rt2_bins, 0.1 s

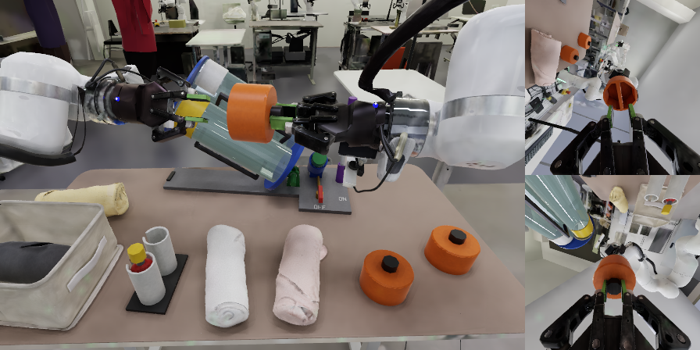R 371 -66 368, 26 97 0, -94 25 -24, 30. L 410 74 367, -25 -97 -1, 49 -13 86, 34. Camera -94 -39 568, 82 1 -57, 0 -100 -2

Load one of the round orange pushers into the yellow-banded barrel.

0 128 128 128 128 128 128 255 128 128 128 128 128 128 152
